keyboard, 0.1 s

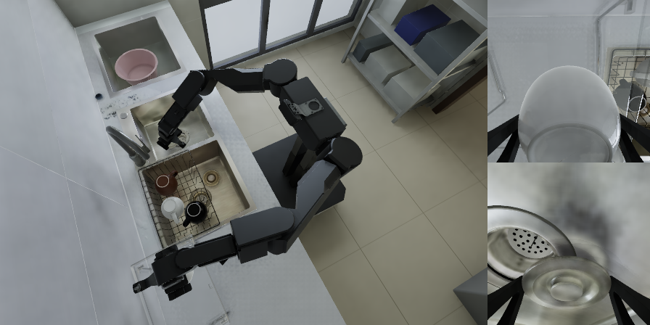R -408 1205 632, -14 98 11, -55 1 -83, 87. L -217 847 -27, -10 99 -6, -44 1 90, 94. Base. Camera 1221, 0 92 39, 100 0 0

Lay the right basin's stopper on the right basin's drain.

R> d3 r9 w6 x40 L> a1 f4 w1 x41
